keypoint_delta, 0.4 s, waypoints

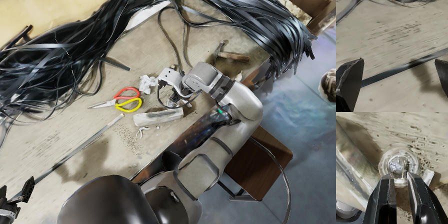R 21 651 243, -35 94 1, 51 18 84, 14. L -439 595 -46, -19 62 76, 95 -9 31, 80. Camera 711, 0 96 28, 100 0 0

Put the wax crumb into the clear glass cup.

R472492389469484524459474539 L500500500
